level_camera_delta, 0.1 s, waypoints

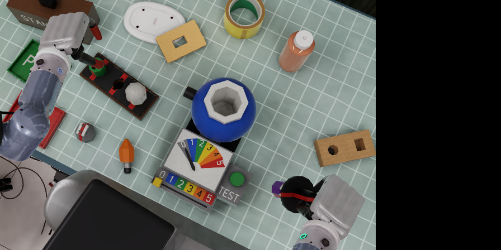R 237 909 60, -32 92 24, 70 5 71, 25, tips -13 72 145, -28 112 142, -27 76 81, -46 83 80, -63 89 75. L -185 890 364, 61 79 5, -12 4 99, 46, tips 14 60 145, 28 122 143, 26 80 79, 43 81 74, 61 89 69. Camera 1109, 0 98 22, 100 0 0

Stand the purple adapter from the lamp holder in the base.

R482492507502508513475t500500500i500500500 L523488477491499489506t500500500i500499500
